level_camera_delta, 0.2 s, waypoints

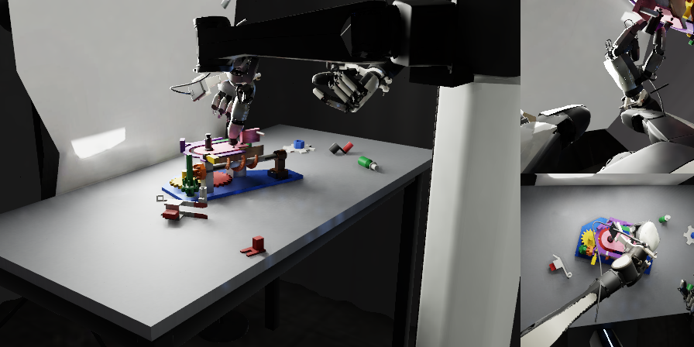R 145 260 1519, -100 -7 1, -4 40 -92, 30, tips -12 -100 80, -12 -44 85, -23 -74 14, -41 -74 7, -58 -73 -5. L -67 369 1471, 0 100 -9, -3 9 99, 24, tips 13 -97 78, 13 -47 77, 18 -72 14, 35 -73 4, 53 -71 -3. Camera 492, 0 31 95, 100 0 0

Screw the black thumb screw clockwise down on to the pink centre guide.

R500500500500500500506t500501500i500499500 L501498502500500501507i500500500m500500500r500500500
